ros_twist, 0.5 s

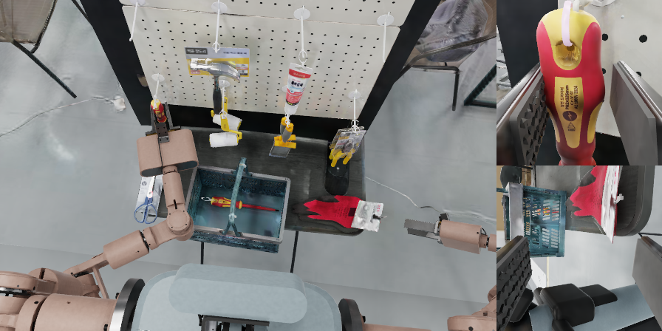R 373 -468 146, 25 86 -45, 2 -46 -89, 60. L 583 275 343, 95 31 0, 31 -95 -1, 32. Camera -27 -12 1422, 40 3 -92, 9 -100 1

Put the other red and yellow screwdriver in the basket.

right_twist: {linear: {x: 0.000, y: 0.000, z: 0.000}, angular: {x: 0.00, y: 0.00, z: 0.00}}
right_gripper: {position: 0.060}
left_twist: {linear: {x: -0.115, y: -0.012, z: 0.015}, angular: {x: -0.02, y: 0.01, z: 0.01}}
left_gripper: {position: 0.000}
